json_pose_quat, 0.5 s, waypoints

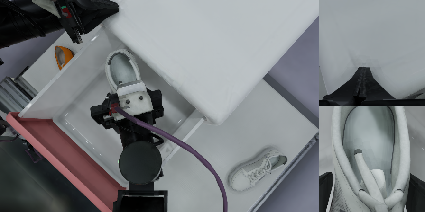R 358 80 429, 48 82 -31, 84 -53 -8, 74. L 457 192 508, 90 -40 -15, -41 -91 -2, 0. Camera 364 -12 870, 4 4 -100, 68 -74 0
{"right": {"position": [0.358, 0.080, 0.429], "rotation": [0.313, -0.719, -0.371, -0.498], "gripper": 0.074}, "left": {"position": [0.457, 0.192, 0.508], "rotation": [0.131, 0.739, -0.165, 0.640], "gripper": 0.000}}

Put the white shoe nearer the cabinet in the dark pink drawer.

{"right": {"position": [0.367, 0.083, 0.377], "rotation": [0.272, -0.693, -0.486, -0.458], "gripper": 0.033}, "left": {"position": [0.462, 0.193, 0.480], "rotation": [0.134, 0.768, -0.161, 0.605]}}
